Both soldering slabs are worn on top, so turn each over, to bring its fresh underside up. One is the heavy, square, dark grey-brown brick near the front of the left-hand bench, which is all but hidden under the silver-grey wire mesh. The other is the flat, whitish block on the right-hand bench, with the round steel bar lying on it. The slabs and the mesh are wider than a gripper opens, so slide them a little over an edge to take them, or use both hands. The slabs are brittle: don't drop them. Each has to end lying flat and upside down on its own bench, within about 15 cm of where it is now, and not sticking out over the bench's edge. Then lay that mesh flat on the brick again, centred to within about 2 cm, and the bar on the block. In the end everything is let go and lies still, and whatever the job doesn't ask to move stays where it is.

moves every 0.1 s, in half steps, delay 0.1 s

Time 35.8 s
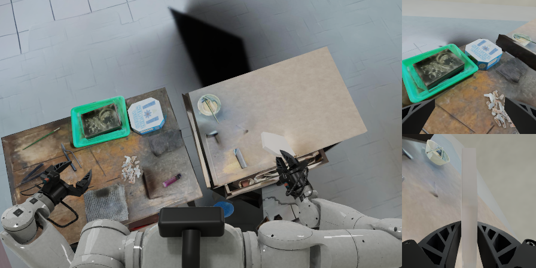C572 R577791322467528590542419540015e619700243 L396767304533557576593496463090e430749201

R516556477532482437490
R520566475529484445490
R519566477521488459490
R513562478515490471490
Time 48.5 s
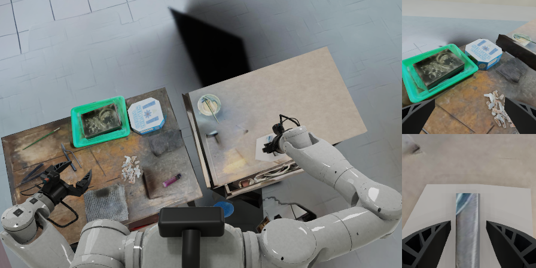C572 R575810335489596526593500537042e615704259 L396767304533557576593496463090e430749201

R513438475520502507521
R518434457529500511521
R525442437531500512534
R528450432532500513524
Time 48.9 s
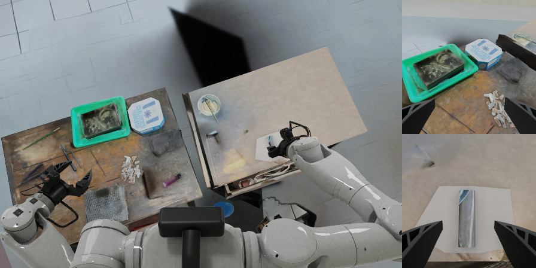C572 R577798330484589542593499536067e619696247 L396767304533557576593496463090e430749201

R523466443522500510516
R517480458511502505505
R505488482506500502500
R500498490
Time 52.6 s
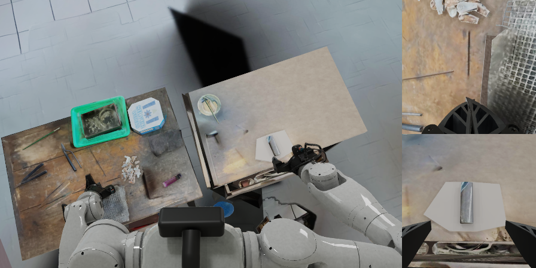C572 R581791320479581555593500536088e620685232 L400811292485589543530546416000e415730187

L517504444
L518506442
L517508444
L515508450
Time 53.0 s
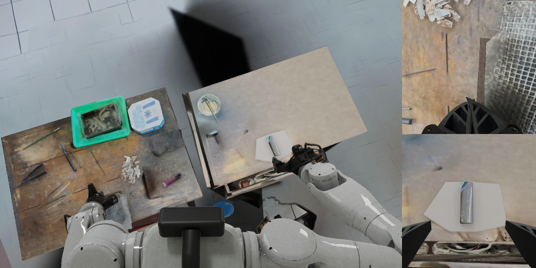C572 R581791320479581555593500536088e620685232 L404810283484588544530547417000e420724180

L515508454
L511506471
L507506483
L503504492
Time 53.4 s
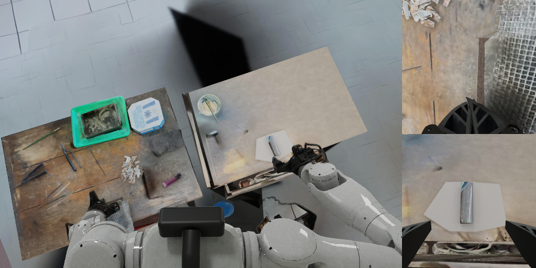C572 R581791320479581555593500536088e620685232 L405810278484589543530546417000e422719176

L503504492
L503506492
L502506494
L502504494
L502504494
L503478492503500502500
L505452489508500503500
L510440468521502508514
L516442445532502510509
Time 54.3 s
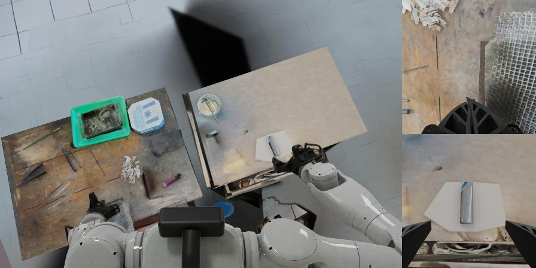C572 R581791320479581555593500536088e620685232 L406804277483585549528552419001e428714173

L526464403535500512517e644378454
L530474387543500515511e739426493
L533494369544496514511
L524500371546492515506
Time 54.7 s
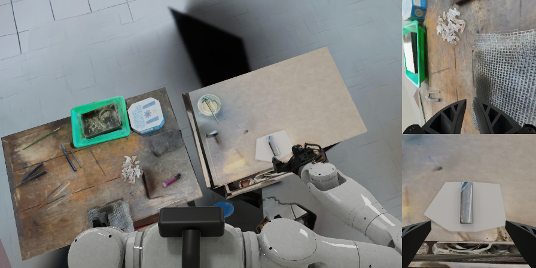C572 R581791320479581555593500536088e620685232 L413795262480563575518577439020e455697166

L531516378546498515500
L538528385547502513500e483554503
L532548415539504510507
L522562444533504508507
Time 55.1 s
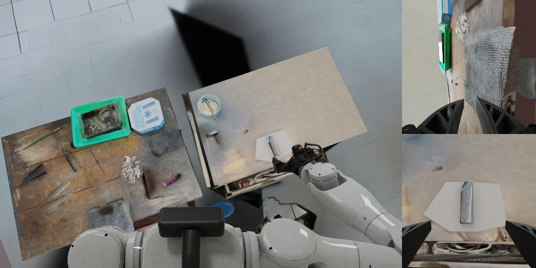C572 R581791320479581555593500536088e620685232 L419798237473530591508595471027e465703170

L510554482521504505506
L503544502512502501500
L500518507506502502500
L500506507
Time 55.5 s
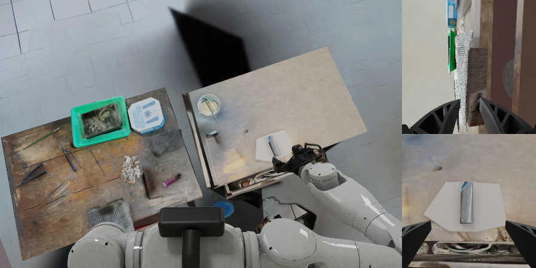C572 R581791320479581555593500536088e620685232 L421806234474520595505598481033e460716172

hold
hold
L508500506
L519500511
L524500524503502500500
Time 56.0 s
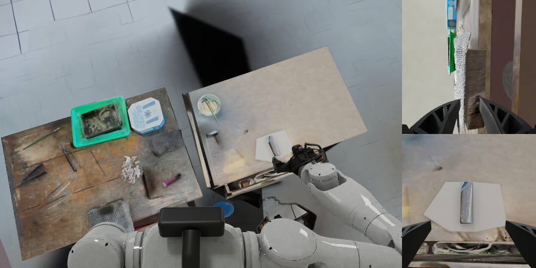C572 R581791320479581555593500536088e620685232 L422806235475520595505598481033e460717172

L525500534
L510502541
L498502545e484504499
L495500531500500500467e479500495
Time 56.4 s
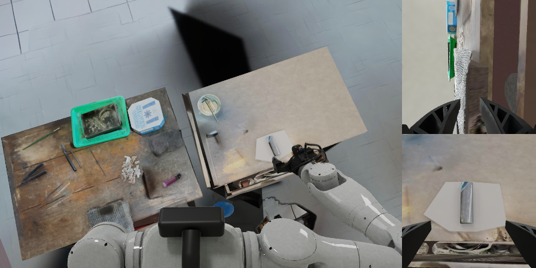C572 R581791320479581555593500536088e620685232 L424807243475519595505598481033e461717173

L501498516500502500467
L499498502500500500481
L497500500500500500490
L498500499500500500490
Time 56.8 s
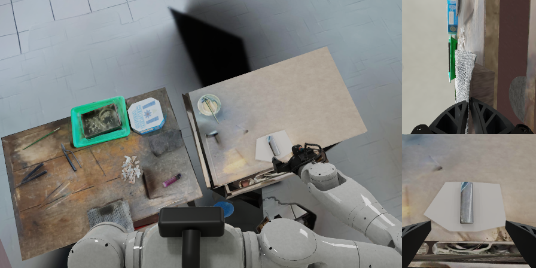C572 R581791320479581555593500536088e620685232 L425807245476519595505598481011e459717172

L500500500500500500490
hold
L500490500
L499480502
L496462509
L494448515
L493454517e496460485
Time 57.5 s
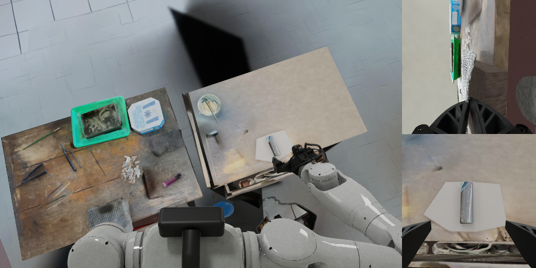C572 R581791320479581555593500536088e620685232 L424801246476519595505598481009e460714171

L494468515e489472488
L498482510
L499492502
hold
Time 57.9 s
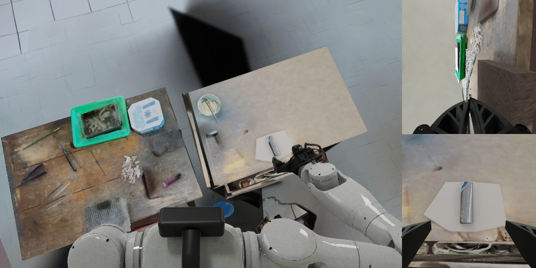C572 R581791320479581555593500536088e620685232 L423796249476519595505598481009e459708169

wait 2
L483500496500498500492
L469500493500494500492
L435502484498488499492
L410504479497482498492
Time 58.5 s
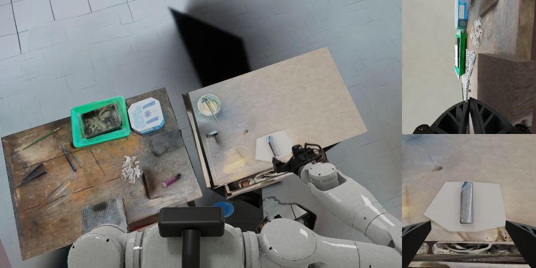C572 R581791320479581555593500536088e620685232 L416796247471520594507598481009e458709169

L393502474497480500492
L391500475497480500492
L393504474497480500492
L400508476497482500492
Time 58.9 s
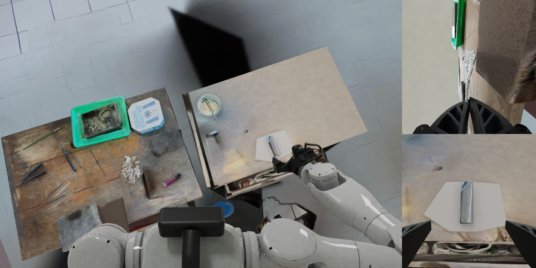C572 R581791320479581555593500536088e620685232 L394797241457523588511597480009e455711169

L427524478497486500492
L455536481499492502492
L482548487
L493552493e495548521
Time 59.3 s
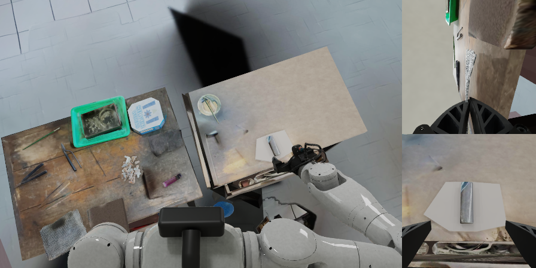C572 R581791320479581555593500536088e620685232 L384804236451525584512597479009e451717171

L501548498500500500506e498546520
L500542500
L502536501500500500525
L502530504500500500524
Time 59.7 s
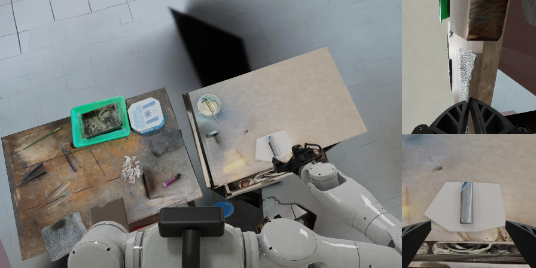C572 R581791320479581555593500536088e620685232 L384812235451525584512597479018e450723174

L501514506500500500515
L501504506
hold
hold
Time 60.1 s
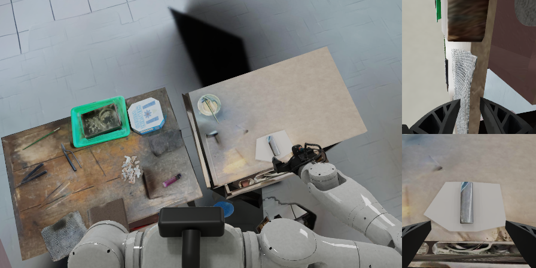C572 R581791320479581555593500536088e620685232 L384814235451524584512597479033e449726175

L505500493
L510500485
L525500471
L540502460501502498500
L562500470501508498500
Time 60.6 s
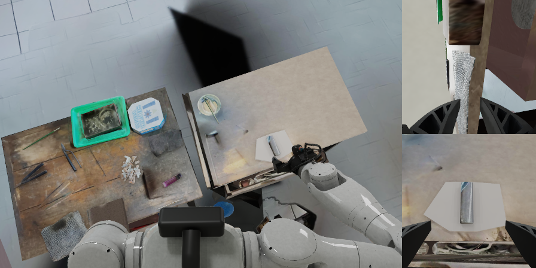C572 R581791320479581555593500536088e620685232 L388813231452523585511597480033e451725175

L578496489502512501500
L588494510502514501511
L592494522503516500511
L588490527504516501516
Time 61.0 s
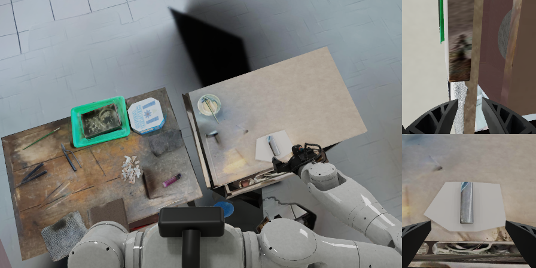C572 R581791320479581555593500536088e620685232 L405812233461522590508598480043e454722174

L585490528504516501511
L564492520503510500508
L542494513503506500500
L521496505
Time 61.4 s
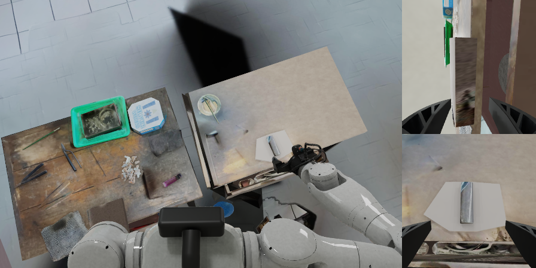C572 R581791320479581555593500536088e620685232 L419811237469519593506598482055e457721174

L507498500
hold
hold
L498500506
L495502511
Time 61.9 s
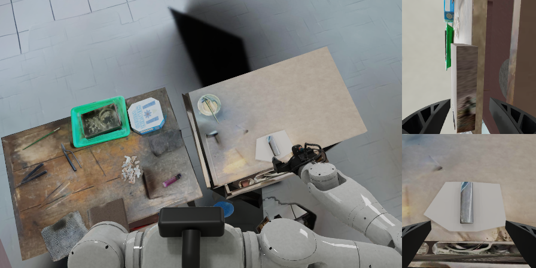C572 R581791320479581555593500536088e620685232 L419811238469519593506598482055e457721174

L490502522
L484502533
L483500539
L484500540
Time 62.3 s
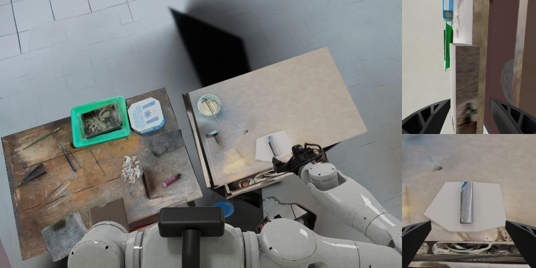C572 R581791320479581555593500536088e620685232 L417811243469520593506598481055e457722174

L485500539
L486500537e483506500
L490498522502500501460e484502499
L498498513500502500460
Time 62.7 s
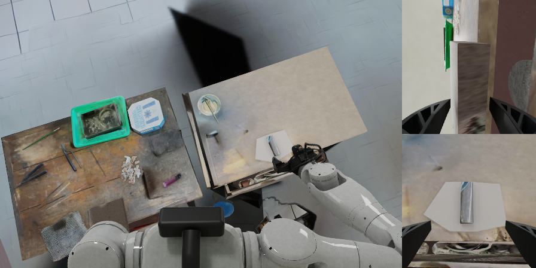C572 R581791320479581555593500536088e620685232 L415811249469519593506598482042e455723175

L499500504500500500460
L500500503500500500468
L500502500500500500468
L500500500500500500468
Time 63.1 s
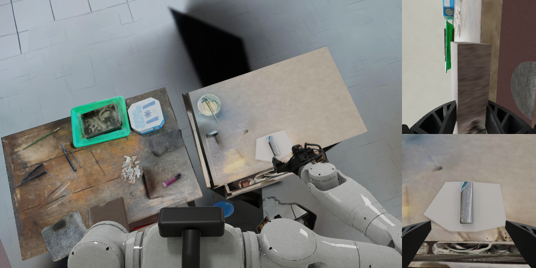C572 R581791320479581555593500536088e620685232 L415811250469519593506598482032e455723174

L498484503
L498466506
L496450509
L494446513500500500471
L494456513500500500473
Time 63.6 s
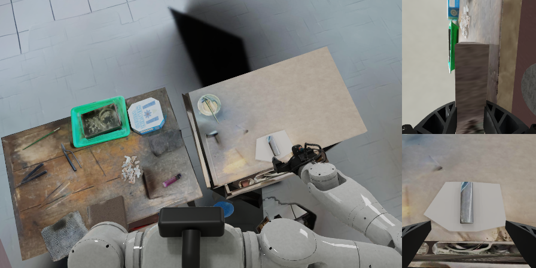C572 R581791320479581555593500536088e620685232 L415804252470521593507598480028e456718172

L493462510503500502473
L495478507502500501473
L495488504
L496492502
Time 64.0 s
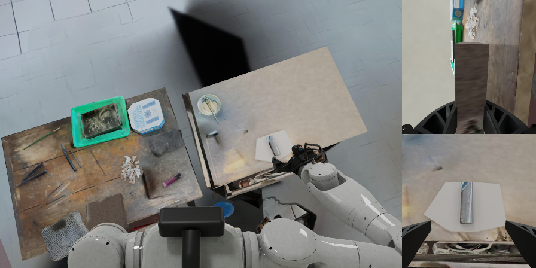C572 R581791320479581555593500536088e620685232 L414801253470521593506598480028e457714171

L496492502
L496492502
L496492502
L499496502
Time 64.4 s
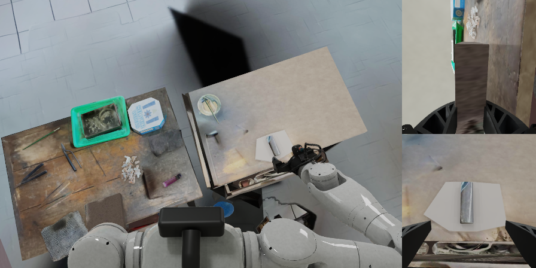C572 R581791320479581555593500536088e620685232 L414800253470520593506598481028e457714170

hold
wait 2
L496490509502498490490
L493482517503496478490
L488468531506494456490
